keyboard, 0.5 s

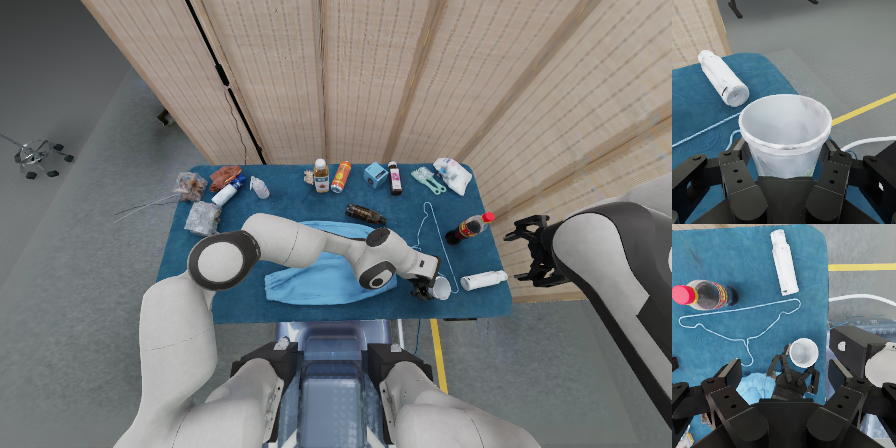R 431 488 116, -2 100 -1, -4 -1 -100, 85. L 344 750 72, 69 64 -34, -45 0 -90, 63. Camera 853, 1 93 38, 100 -1 0

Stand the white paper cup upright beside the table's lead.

L> a5 f31 w2
